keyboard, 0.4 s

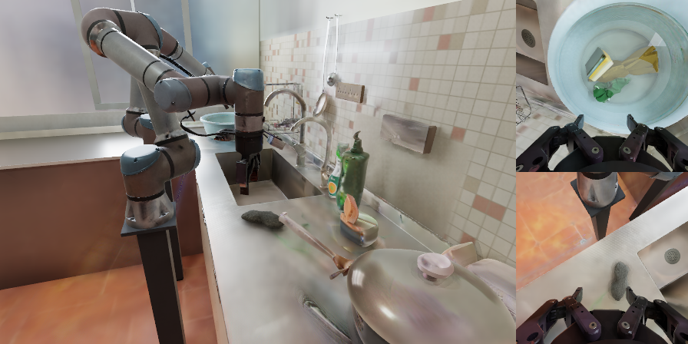R -24 345 711, 0 100 0, 28 0 96, 87. L -183 305 1851, 53 84 10, -52 23 82, 88. Camera 701, 0 38 92, 100 0 0

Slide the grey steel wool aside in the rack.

L> d47 r18 s105 i5 e4 l6
